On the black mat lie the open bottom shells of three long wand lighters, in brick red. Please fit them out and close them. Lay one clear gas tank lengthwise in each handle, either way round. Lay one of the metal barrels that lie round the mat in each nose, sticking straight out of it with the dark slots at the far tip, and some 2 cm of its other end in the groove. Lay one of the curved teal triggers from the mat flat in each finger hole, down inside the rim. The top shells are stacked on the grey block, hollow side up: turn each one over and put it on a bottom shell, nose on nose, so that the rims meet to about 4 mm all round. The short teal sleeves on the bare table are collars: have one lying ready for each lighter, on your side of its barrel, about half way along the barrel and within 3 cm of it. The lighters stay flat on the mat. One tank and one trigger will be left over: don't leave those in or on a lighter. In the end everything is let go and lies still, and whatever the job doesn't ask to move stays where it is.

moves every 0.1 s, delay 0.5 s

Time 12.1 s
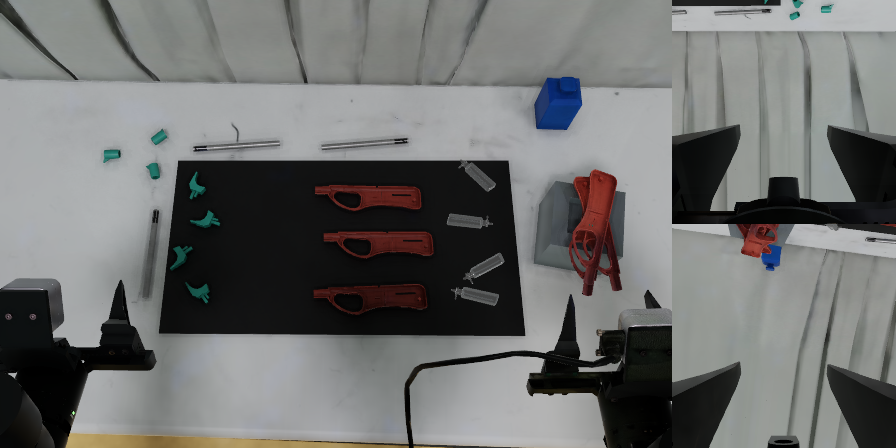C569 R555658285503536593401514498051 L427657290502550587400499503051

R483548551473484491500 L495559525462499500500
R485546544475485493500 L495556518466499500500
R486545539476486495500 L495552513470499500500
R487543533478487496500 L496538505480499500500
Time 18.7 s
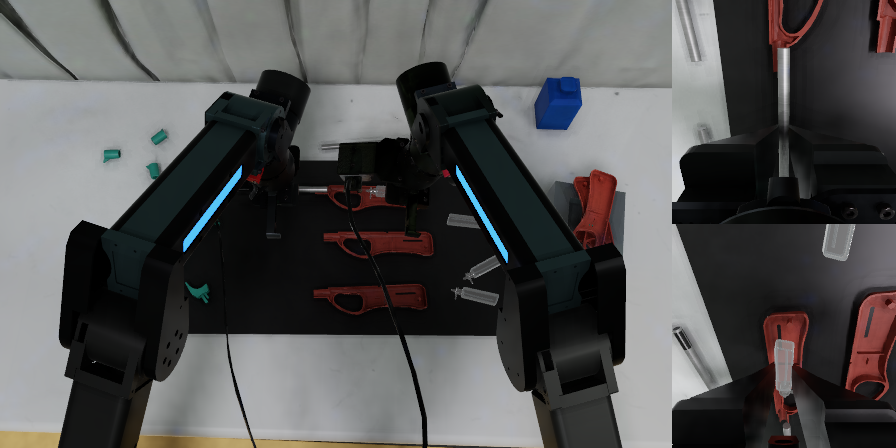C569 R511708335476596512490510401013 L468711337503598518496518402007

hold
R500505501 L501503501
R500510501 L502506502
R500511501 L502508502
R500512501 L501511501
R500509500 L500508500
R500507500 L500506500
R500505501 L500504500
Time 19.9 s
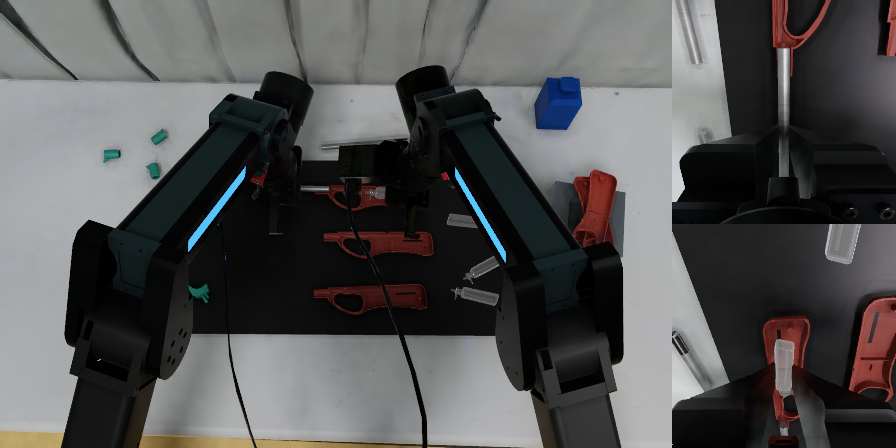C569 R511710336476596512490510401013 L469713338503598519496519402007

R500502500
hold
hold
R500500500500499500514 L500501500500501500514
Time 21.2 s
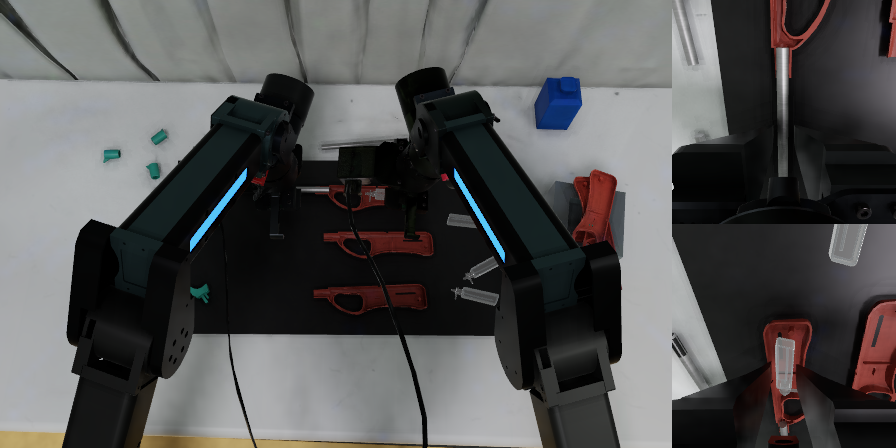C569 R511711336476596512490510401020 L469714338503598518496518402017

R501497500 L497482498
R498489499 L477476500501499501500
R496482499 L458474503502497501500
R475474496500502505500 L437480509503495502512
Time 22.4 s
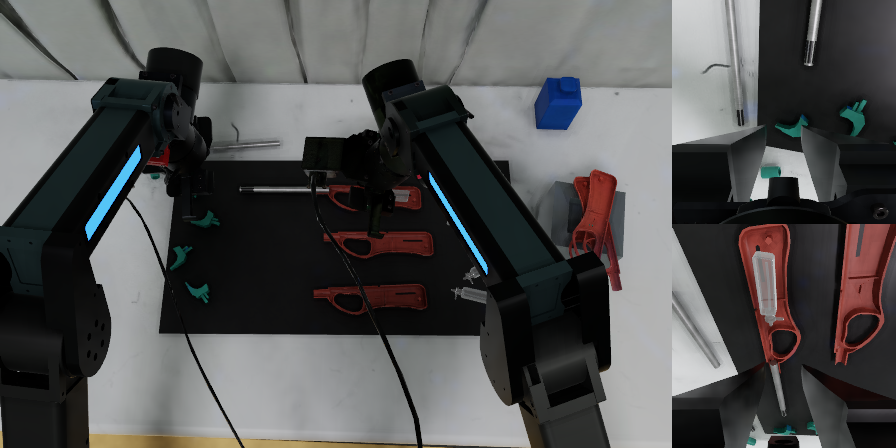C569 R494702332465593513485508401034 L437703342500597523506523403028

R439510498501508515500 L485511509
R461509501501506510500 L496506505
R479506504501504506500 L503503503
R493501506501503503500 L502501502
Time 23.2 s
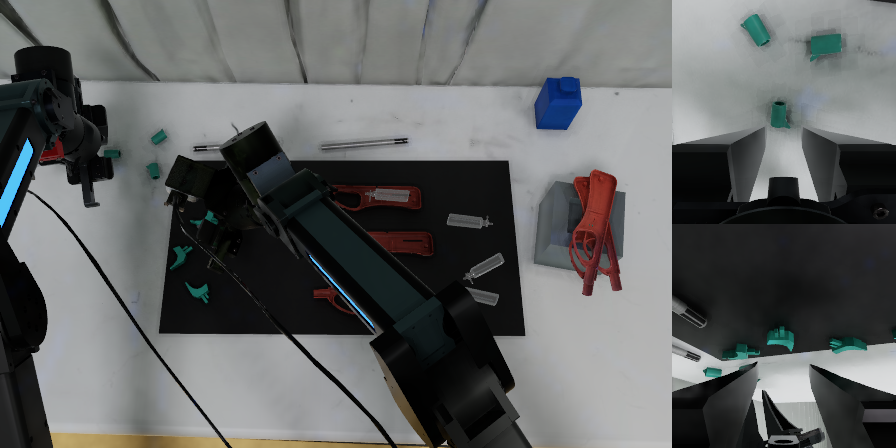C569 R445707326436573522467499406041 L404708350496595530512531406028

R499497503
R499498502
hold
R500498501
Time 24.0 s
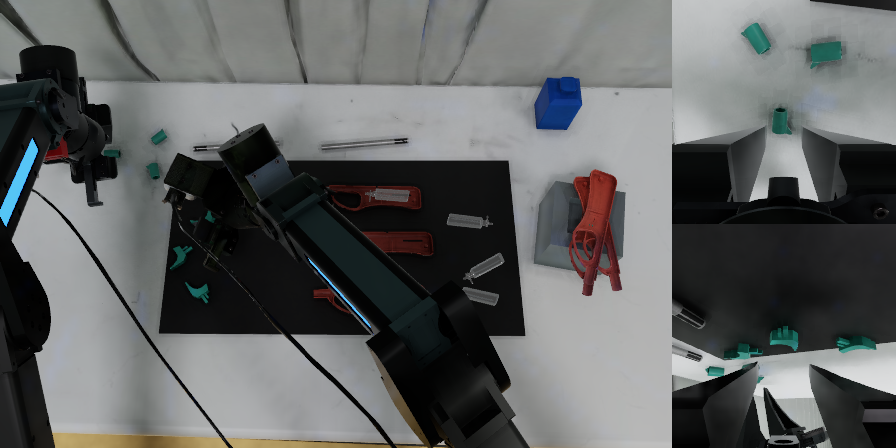C569 R444707327435572524465500406041 L404708351496595531511531406028

hold
hold
R499506500 L499506502500499501500
R499513500 L499512504
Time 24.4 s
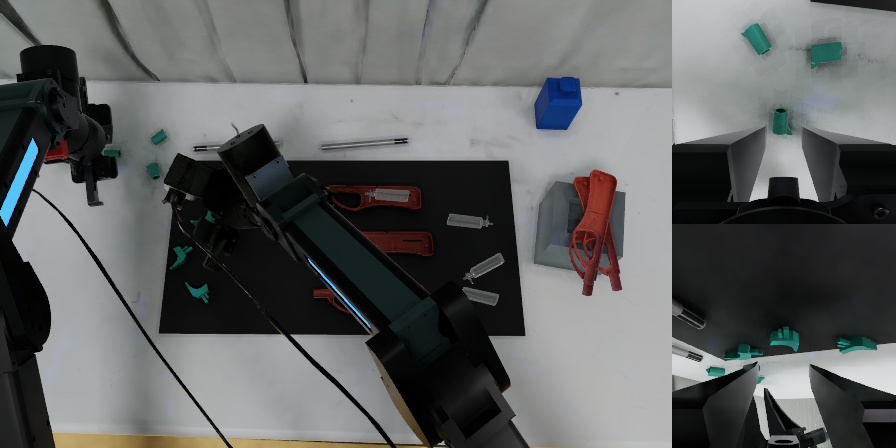C569 R444707327435572524465500406041 L405708351496595531511531406028

R500517499 L498515504
R501522498 L498514504
R501517498 L497508503
R501512499 L498504502
R500508499 L498501501
R500508499 L498501500
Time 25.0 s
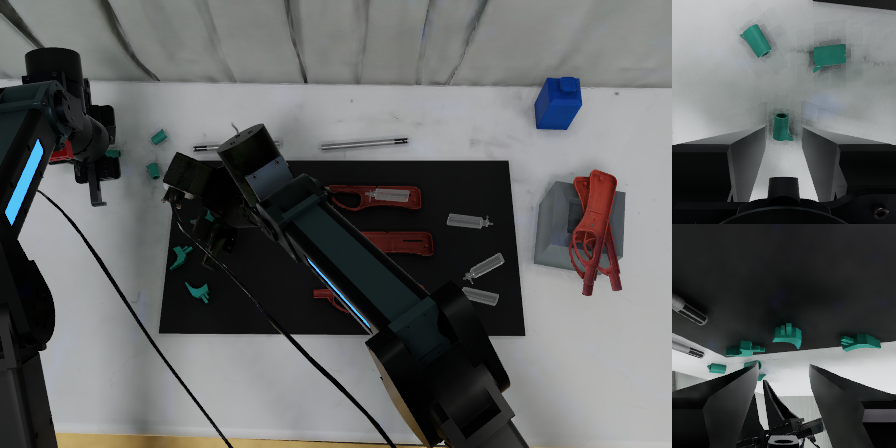C569 R444708328434571525465501406041 L405711352496595531511531406028

R501507499 L498501499
R501506499 L498501498
R501506499 L498501498
R501506498 L498501499
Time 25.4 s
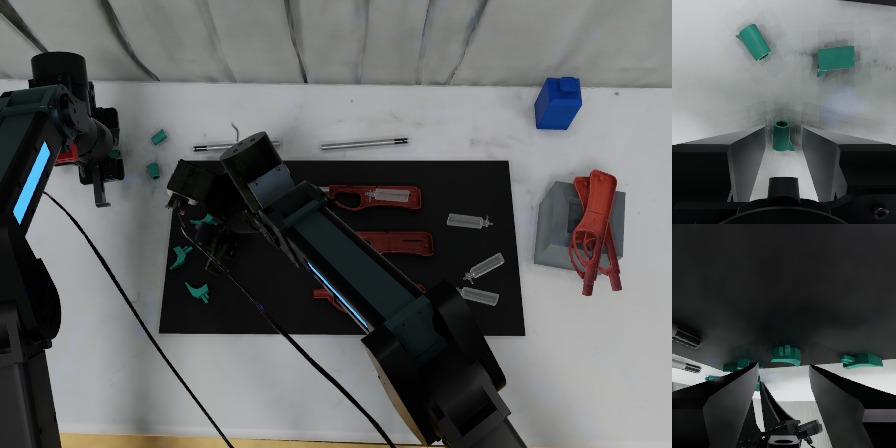C569 R444712327435571525465501406041 L405714353496595531511531406028

R501505498 L498501499
R500503499 L499501499
R500502500
hold
hold
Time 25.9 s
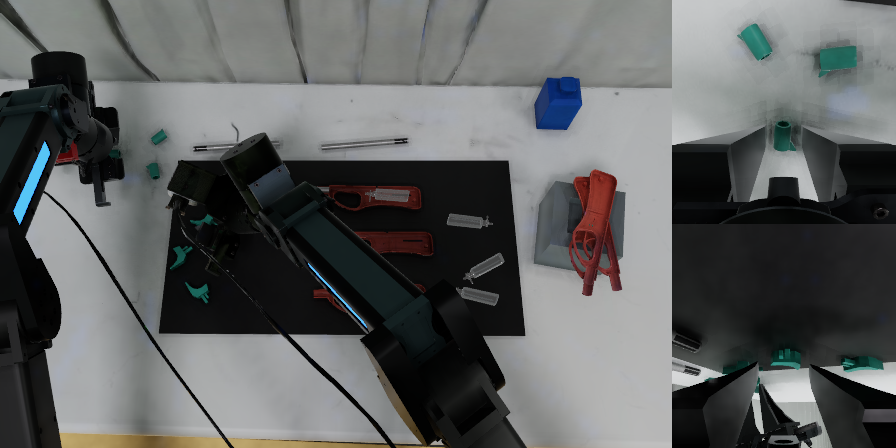C569 R444712327435572525465501406041 L404714353496595531511532406028

hold
R500500500499500500470 L500501499500500500479
R500500500499500500470 L500500499500500500479
R500500499500500500483 L500500501500500499490
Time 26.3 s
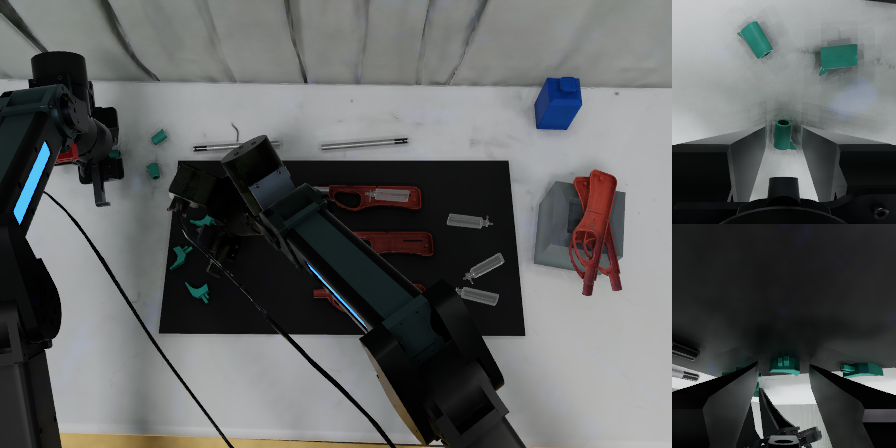C569 R444713327435572524465500406041 L404714353495595531511532406028

R500501499500500500489 L500499501500500499493
R501501499500500500489 L501499501500500499493
R501500499499500499489 L501499500501500499493
R501499499 L501498500
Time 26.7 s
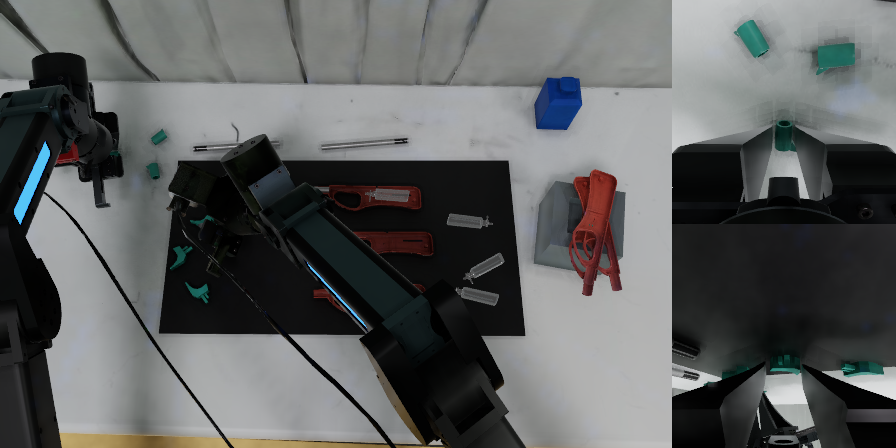C569 R444713327435572524465500406023 L404715353495595530511531406015

R501497499 L501496499
R502489500 L503489496
R503481500 L505482495
R523473498501502501490 L523476490501501500490
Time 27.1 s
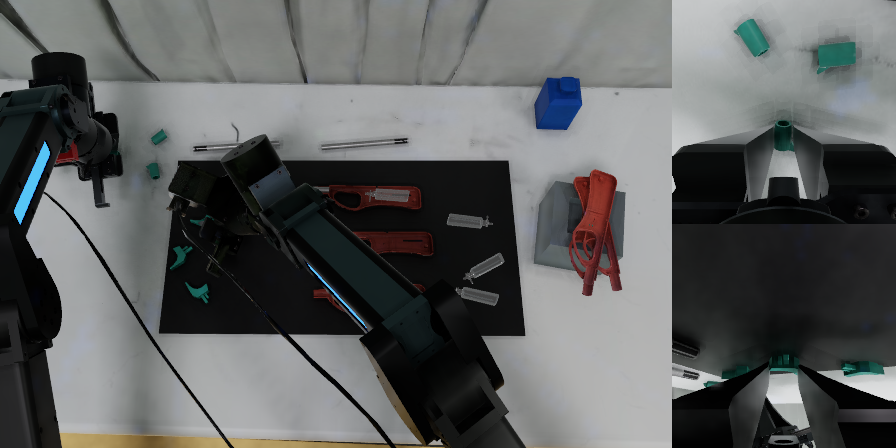C569 R444713327435572524465500406023 L404715353495595530511531406015

R542468496502504501490 L542474484501503500490
R561474497503507502490 L560480482502505500490
R569481495504508502490 L570487482503506500490
R572492493504507502490 L571495483502505501490
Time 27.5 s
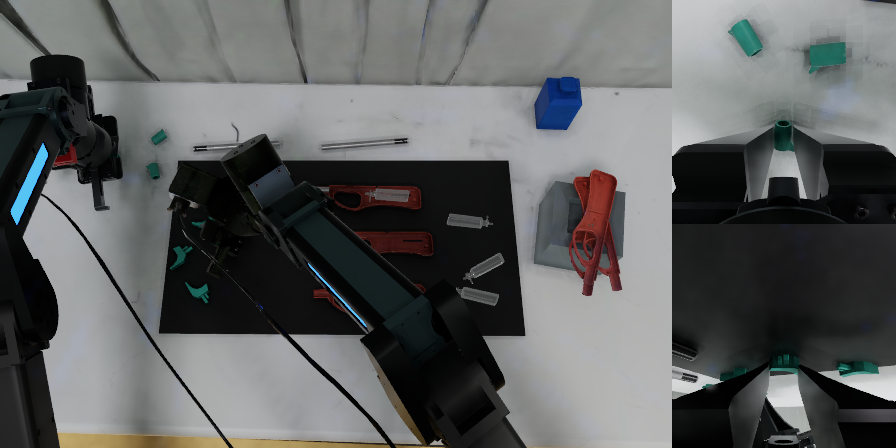C569 R445712326436573523465498406023 L404713351495595530512530405015

R573496492504507502490 L570498484502504501490
R566501493504506502490 L568502484502504501490
R558504495504505502490 L567504484503503500490
R534505498504502502490 L561508487503503500490
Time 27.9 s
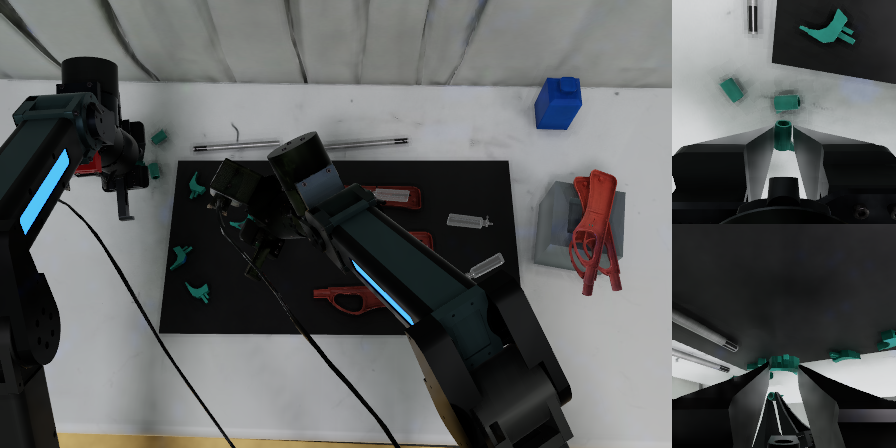C569 R463705322439574526458497409023 L421706343497596529508529405015

R516504501504500501490 L556510491502503500490
R502499503504498501490 L534511497
R498498502503498501490 L517511500
R498497501 L502504503
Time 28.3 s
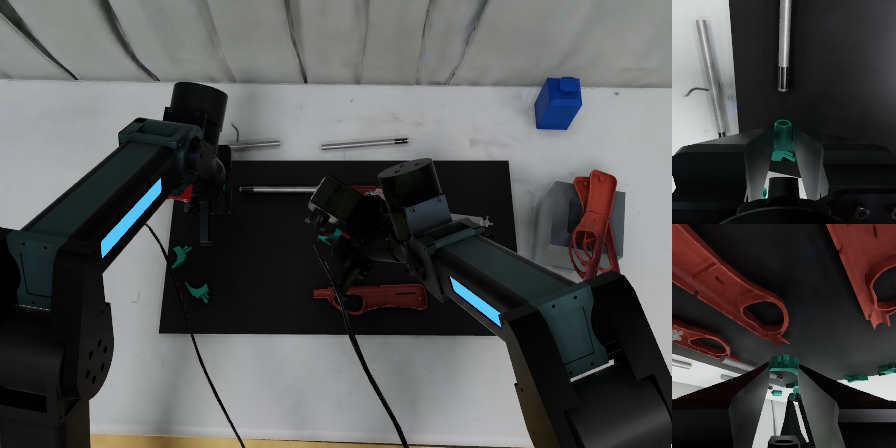C569 R492707317442574533448497415023 L449708335499596529499529404015

R498497501 L500500503
R498497501 L501498502
R498497501 L501498502
R498497501 L501498501
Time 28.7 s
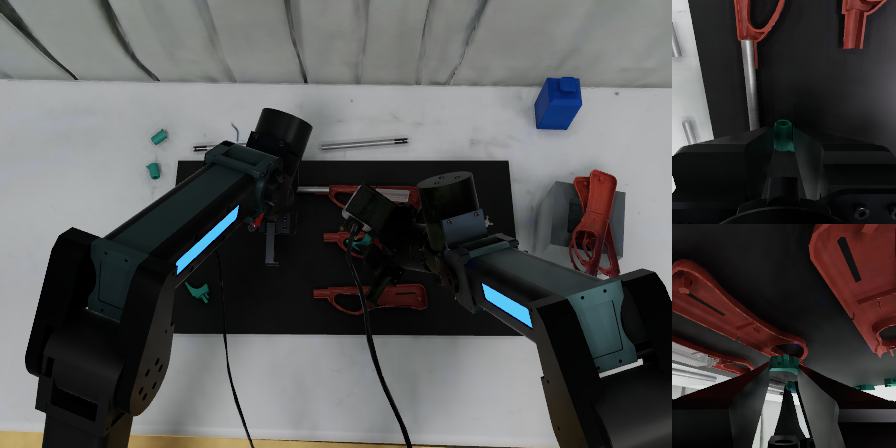C569 R499710316442574536446499416023 L468713331501596529495529405015

R499498501 L500498501
hold
L500498501
L500498501
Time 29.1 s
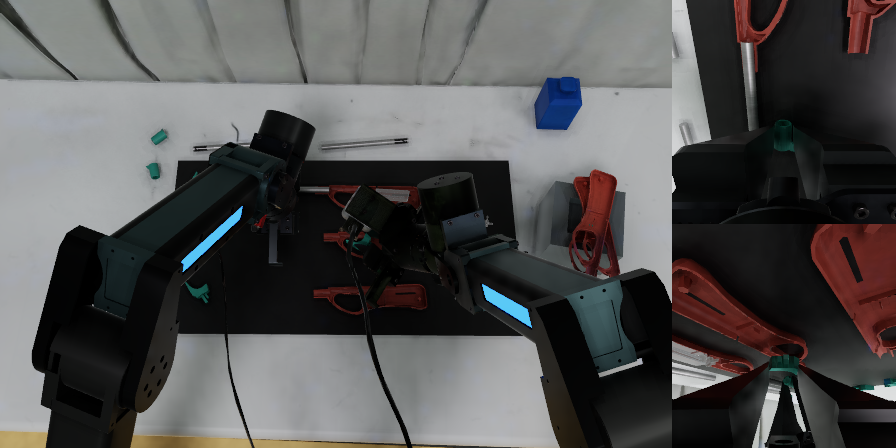C569 R499710316442573536447499415023 L468714332500595530496530405015

L500498501
hold
hold
hold
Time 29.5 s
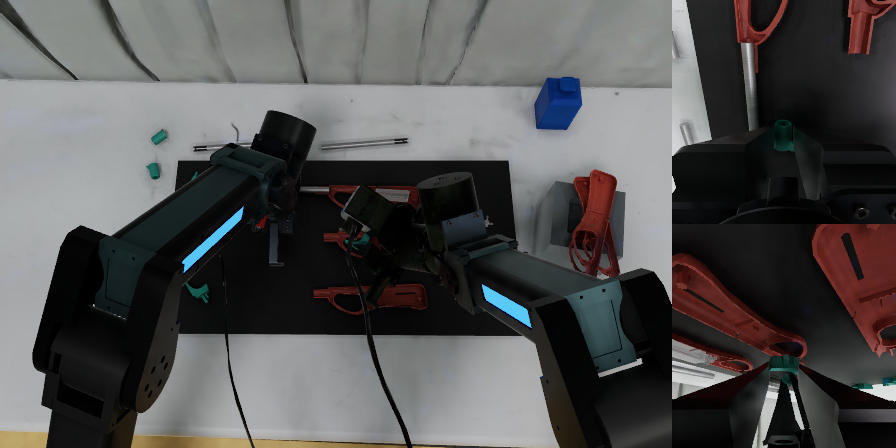C569 R499709316441573536447499415023 L468714332500595530496530405015

hold
R500503501501502501490
R499508502501504502490
R500510501500504501490
R501511499
R501507499
R501506499
R501505498
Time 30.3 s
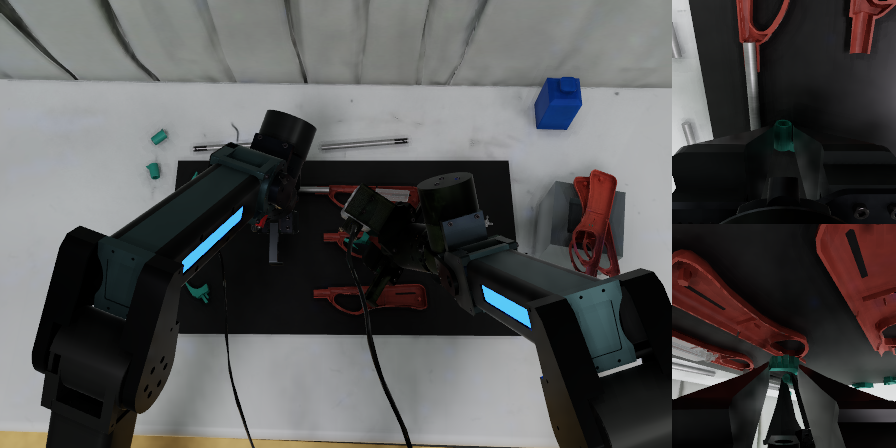C569 R499709317441571538447500415023 L468713332500595531496531405015

R502505498
R502505499
R502505499
R501504499
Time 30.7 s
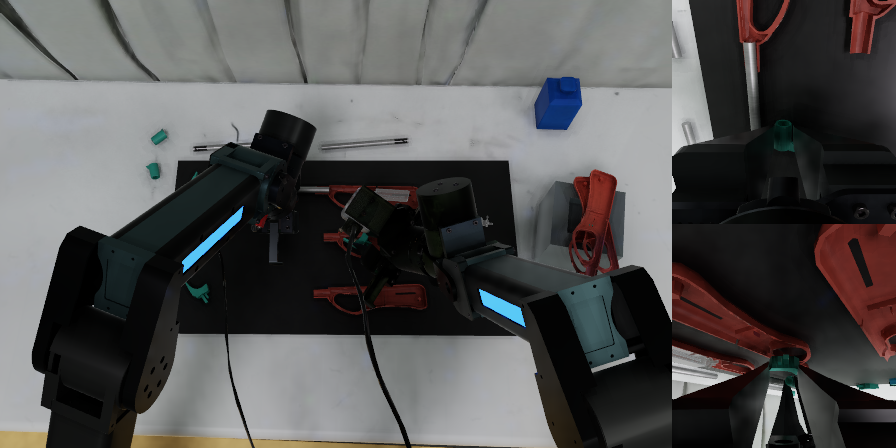C569 R498711317441571539445500416023 L468713332500595531496531405015

R501502499
hold
hold
hold
R500501500500500500514 L500500500500500500514
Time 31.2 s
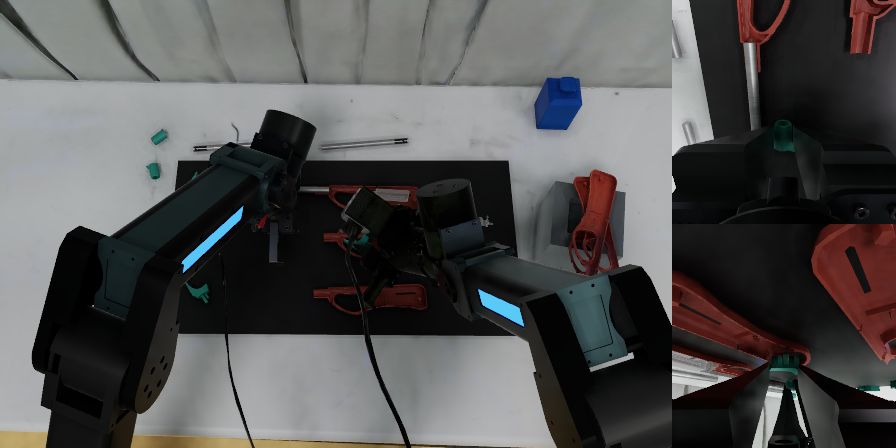C569 R498712317442571539444500417023 L468713332500595531496531405015

R500501500500500500507 L500500500500500500509
L500500500500500500506
hold
hold
hold
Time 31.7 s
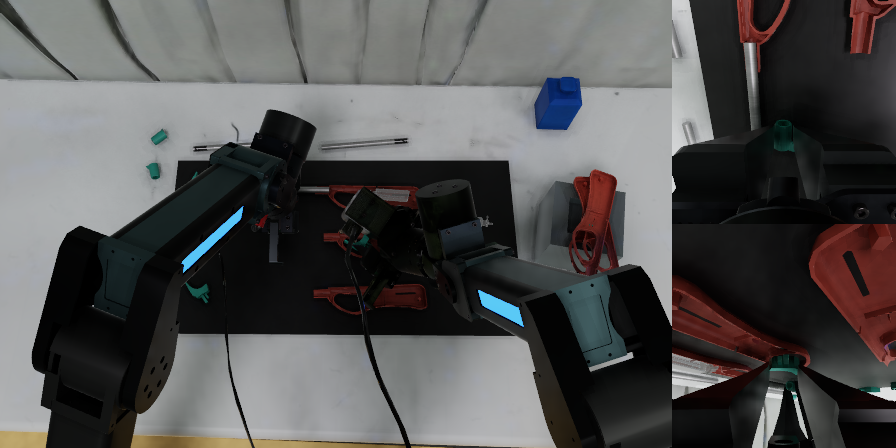C569 R499712317442571539444500417026 L468713332500595531496531405017

hold
R500498500 L500499499
R500496500 L500497499
R503487498 L498491496
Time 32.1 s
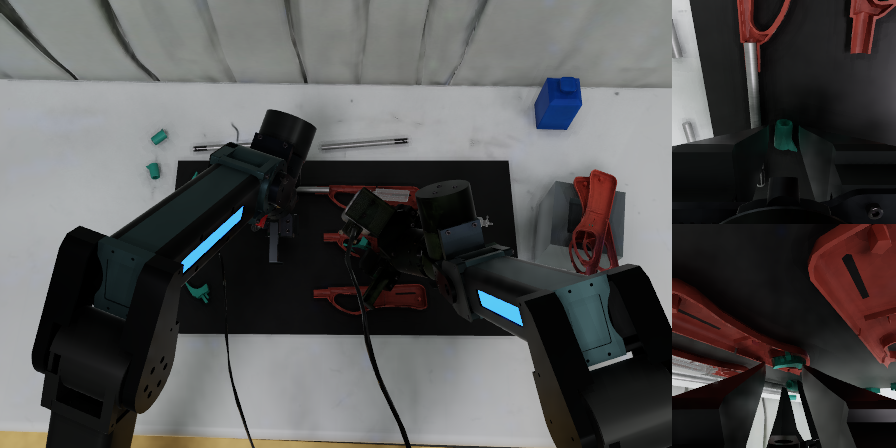C569 R499712317442571539444500417030 L468713332500595531496531405024

R507478497500500498500 L496486492500502501500
R528476488497498485500 L485483486501516505500
R548481478493495472500 L475484481502531510500
R565492468487490463500 L470489482503539513516
R573500462482486460500 L472492485503541513516
R572508459479482463500 L474496486503541514509
R566510460478480468500 L473497486504541514500
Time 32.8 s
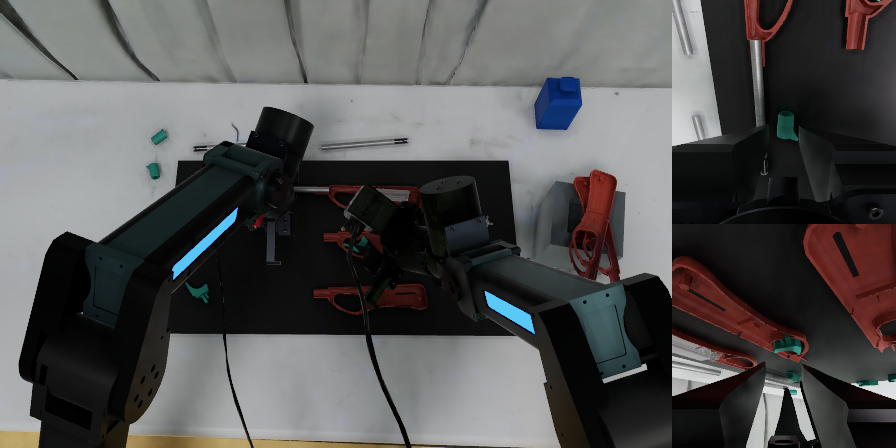C569 R501707316444573539444501417029 L467709330500595532493532405024

R543512472484485480500 L473498487504541514500
R524512482489490489500 L473499488504541514500
R508505493495495496500 L473500488505540515500
R503500496498498499500 L473501488505540515500
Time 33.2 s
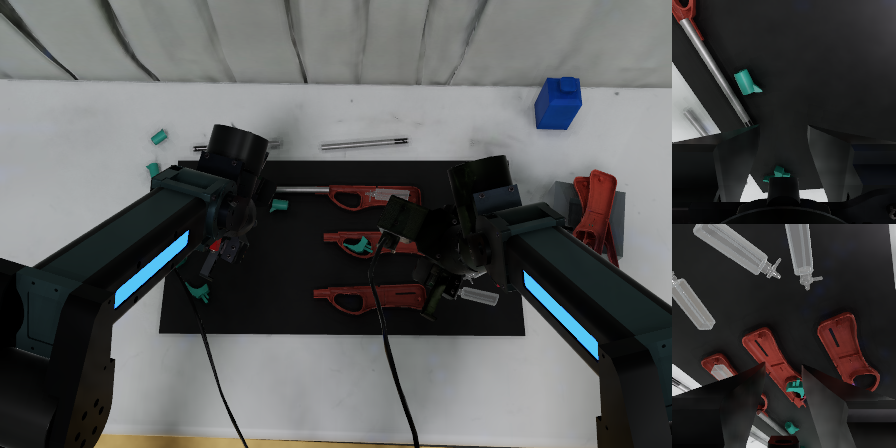C569 R527703305483597517460509409029 L454704323500594534443528423039

R501498497 L477503491504537514500
R501498497 L479505492504533513500
R500498498 L488506495504524508500
R500498498 L494506499503515504500
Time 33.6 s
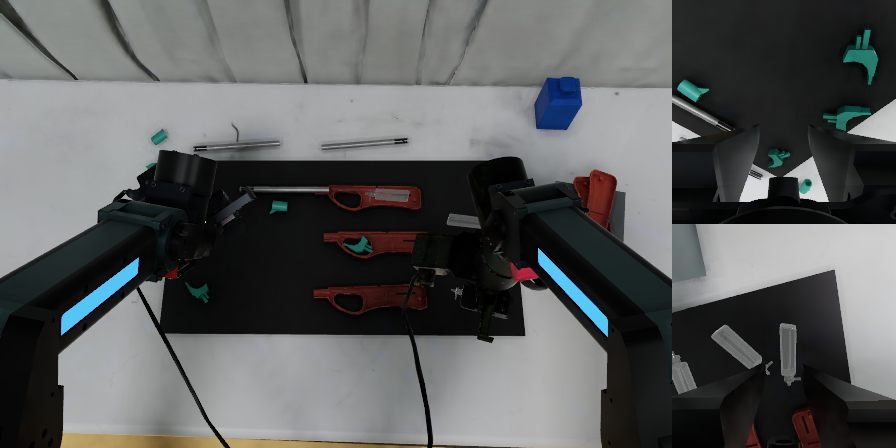C569 R539706299500600502473502404029 L444704318501593537413519455039

R500498498 L501503503503508501500
R500498499 L503501503502504500500
L504501501
L504501501
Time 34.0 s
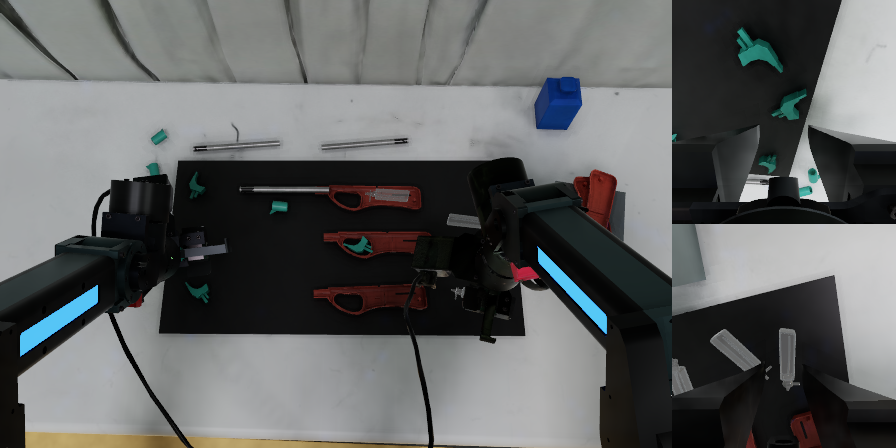C569 R539707299501600502474502404029 L434706313500592539400502494039

L504501501
L504501501
L503500501
L502500500
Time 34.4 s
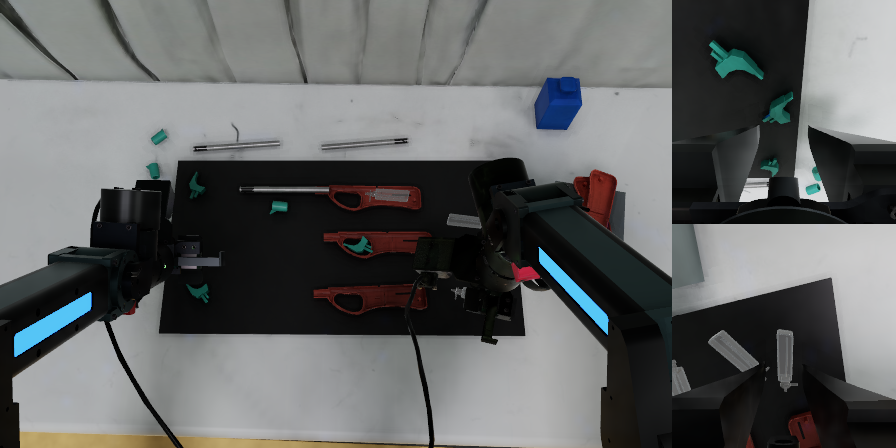C569 R539706298501600501474501403029 L433706313500591541400499503039

hold
hold
hold
hold
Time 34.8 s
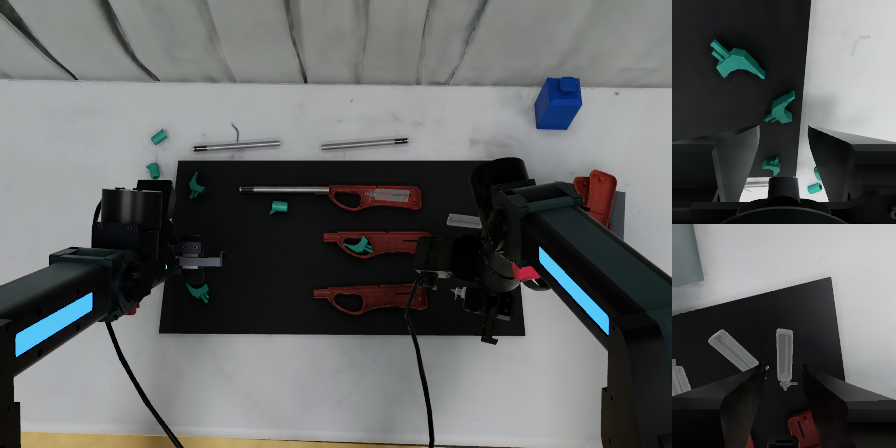C569 R539706298501600501474501403029 L433707313501591542400499504039

R500507500 L500506500
R500513500 L501513501
R500518499 L500516501
R500519499 L500514501
R500513499 L500508501
R500508500 L500504501
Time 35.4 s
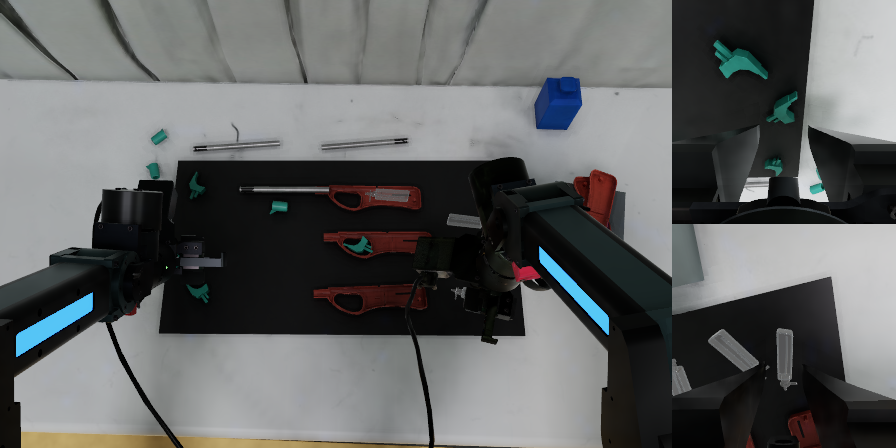C569 R539706298501600501474501403029 L434707313501591542400500504039

R500505499
R500505499
R500504499
R500504498
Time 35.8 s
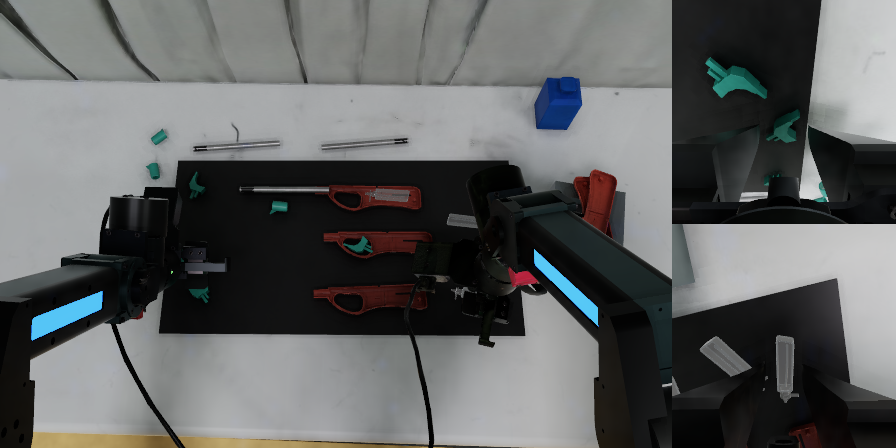C569 R539711298500600501474501403029 L434712313502591542400500504039

R500504499
R500504499
R500503499
hold
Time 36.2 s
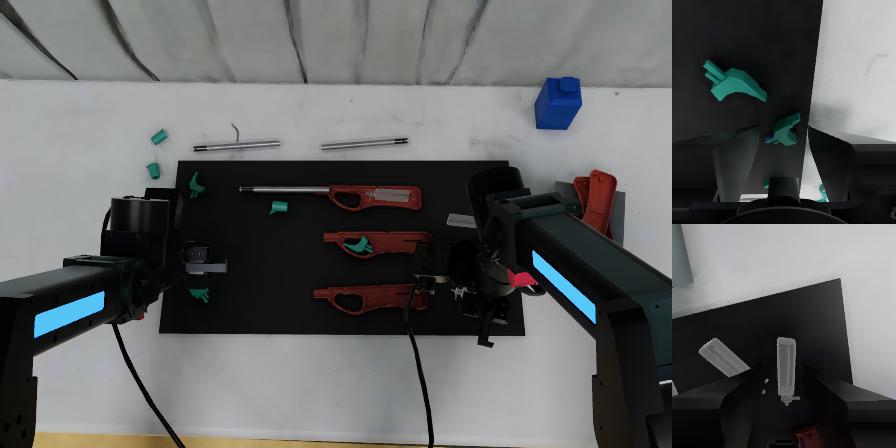C569 R539712298500600501474502403029 L434713313502591542400500504039

hold
hold
hold
hold
R500500500500499500477 L500500500500500499470
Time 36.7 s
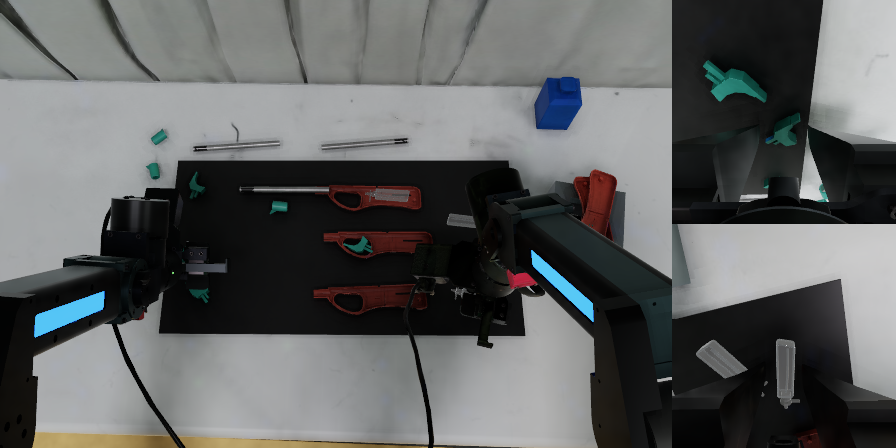C569 R539713298500600501474501403029 L434713313502591542400500504039

R500500500500499499477 L500500500500500499470
R500500500500500499489 L500500500500500500483
R500500500500500500494 L499500500500500500491
R501500500500500500494 L499500500500500500491
R500500500500500500494 L499500500500499500491
L500498500
L500497500
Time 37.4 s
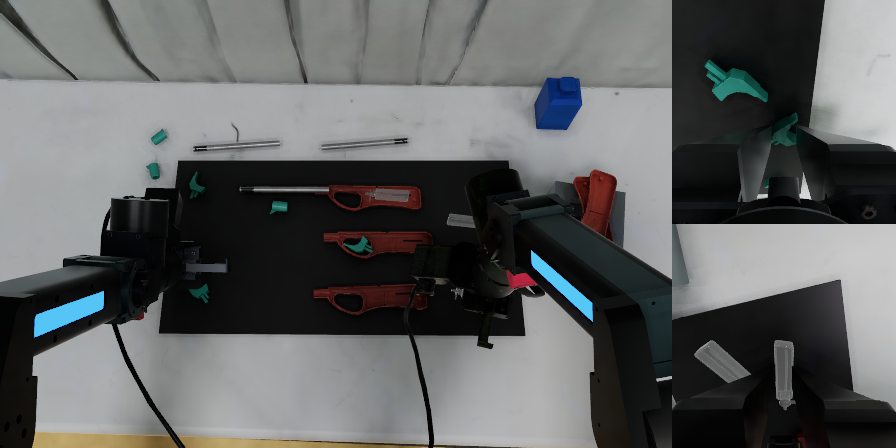C569 R539713298501600501475501403013 L434713313502591542400500505020

L501490500
L503483501
L521476509498511501490
L538473514497523501490
L556479518496535501490
L566488519495542501490
L568498518496544501490
L568502517497545501490
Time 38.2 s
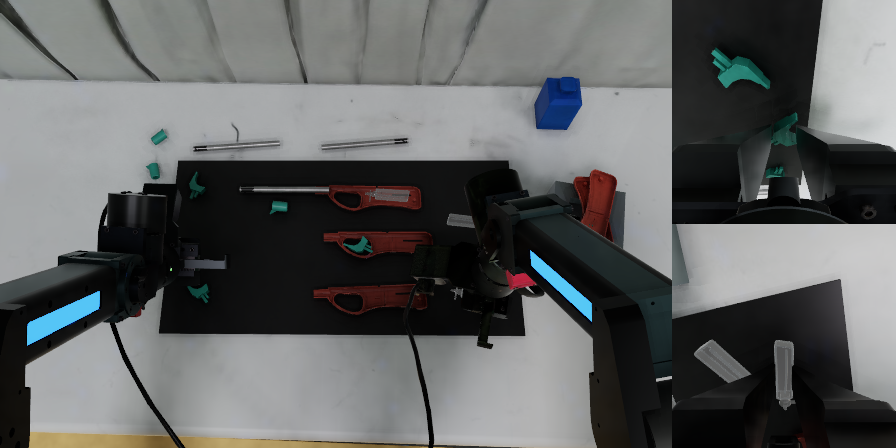C569 R539713298501600501475501403013 L435708315503591542400500507020

L567505518498544499490
L565507518499542499490
L556511513499536498490
L547514508499530498490
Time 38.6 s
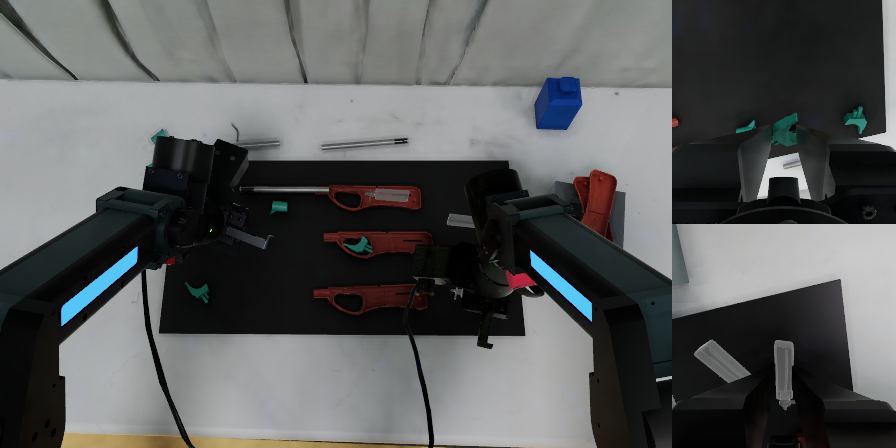C569 R539713298501600501475501403013 L460701325520592534415499553020

L528514502499519499490
L514513498498511499490
L506507497498505499490
L503503497
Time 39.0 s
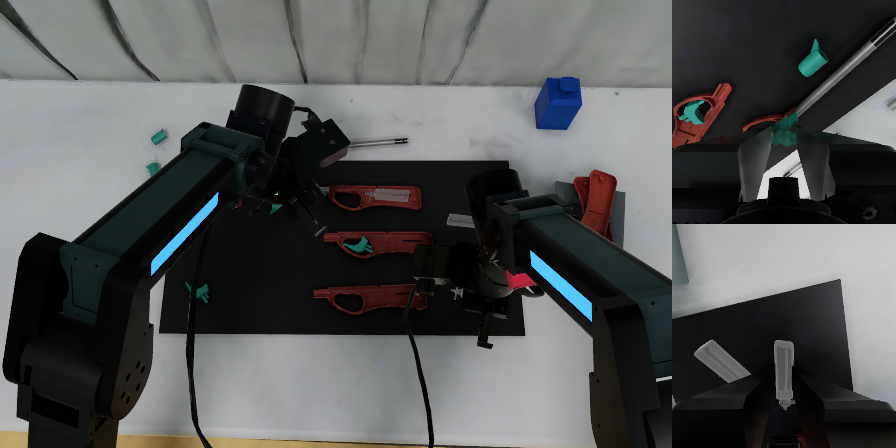C569 R539713298501600501475501403013 L483703333534591521448499585020

L503500497
L503501497
L502502496
L502501496
